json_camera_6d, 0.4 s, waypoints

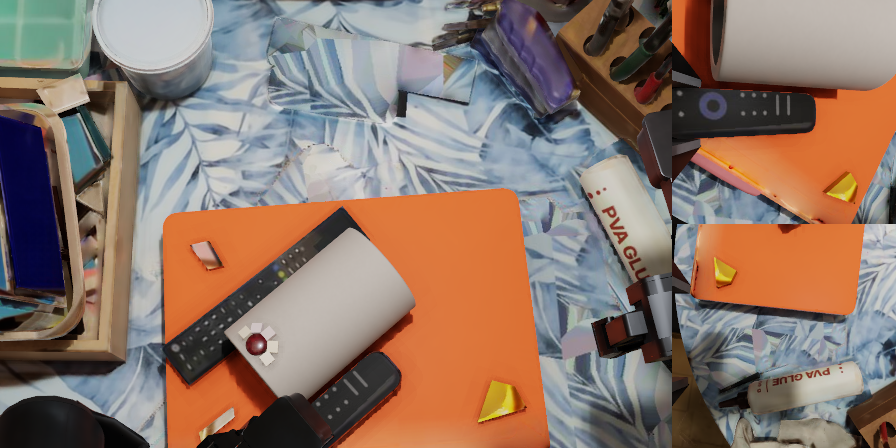R 245 83 774, 0 25 97, 98 -18 5, 62. L -44 204 890, 39 -10 92, 65 73 -19, 40. Camera 998, 0 -25 -97
{"right": {"position": [0.245, 0.083, 0.774], "rotation": [-0.185, -0.952, 0.243, 0.983, -0.179, 0.047], "gripper": 0.062}, "left": {"position": [-0.044, 0.204, 0.890], "rotation": [0.651, -0.671, -0.353, 0.652, 0.734, -0.193], "gripper": 0.040}}

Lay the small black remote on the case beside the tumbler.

{"right": {"position": [0.245, 0.083, 0.774], "rotation": [-0.185, -0.952, 0.242, 0.983, -0.179, 0.047], "gripper": 0.062}, "left": {"position": [-0.052, 0.197, 0.898], "rotation": [0.656, -0.662, -0.362, 0.643, 0.742, -0.190], "gripper": 0.024}}
